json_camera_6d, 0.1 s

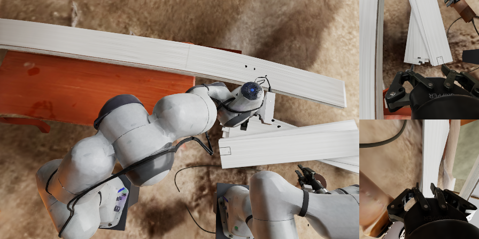R 705 294 1141, -12 -53 84, 1 -84 -54, 42. L 320 -10 951, 25 24 94, -20 96 -19, 88. Camera 948, 0 -28 -96
{"right": {"position": [0.705, 0.294, 1.141], "rotation": [-0.993, 0.054, -0.107, 0.012, -0.844, -0.536], "gripper": 0.042}, "left": {"position": [0.320, -0.010, 0.951], "rotation": [0.948, 0.137, -0.286, -0.196, 0.962, -0.191], "gripper": 0.088}}

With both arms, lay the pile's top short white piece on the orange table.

{"right": {"position": [0.697, 0.296, 1.146], "rotation": [-0.991, 0.051, -0.122, 0.021, -0.851, -0.525], "gripper": 0.042}, "left": {"position": [0.320, -0.010, 0.951], "rotation": [0.948, 0.136, -0.288, -0.196, 0.962, -0.191], "gripper": 0.088}}
